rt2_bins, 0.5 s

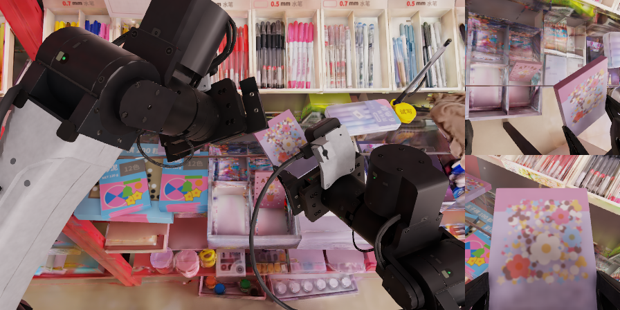R 285 -105 298, 82 44 -37, 52 -84 14, 74. L 297 7 363, 47 -39 -79, 3 -89 46, 97. Camera 5 8 712, 57 -2 -82, -2 -100 1

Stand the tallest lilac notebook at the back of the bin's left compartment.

0 114 164 113 103 94 105 81 128 128 128 128 128 128 0
